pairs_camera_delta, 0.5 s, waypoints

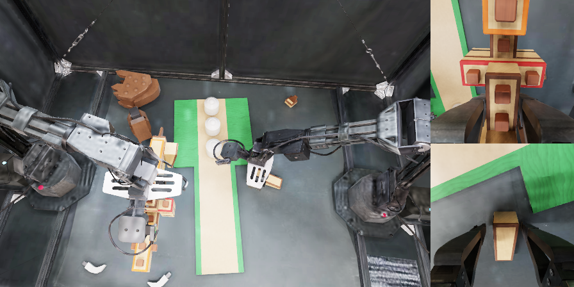R 133 100 898, -1 44 90, 31 -85 42, 47. L -144 111 661, -4 38 92, -100 -4 -2, 31. Camera 867, 1 -44 -90

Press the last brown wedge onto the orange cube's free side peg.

R: position x=+0 y=-17 z=-30 rotation rx=-0.4 ry=-2.8 rz=+2.5 grip=-47 | L: position x=+17 y=-18 z=-13 rotation rx=+0.2 ry=-7.8 rz=-17.4 grip=-31
